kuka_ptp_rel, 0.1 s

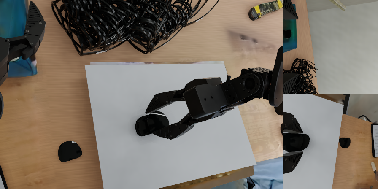R joints -95 -63 105 -141 -48 47 38, 284 -82 102, -10 40 -91, 97 25 0, 43. L joints 7 9 14 -155 14 70 -9, 482 239 240, 95 -13 -30, -14 -99 0, 108. Camera 153 196 759, 26 -34 -90, -10 -94 33

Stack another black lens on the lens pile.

R: PTP_REL {A1 0.56, A2 0.84, A3 -0.68, A4 -0.14, A5 -1.85, A6 1.11, A7 -2.29}
R: GRIP(35.2)
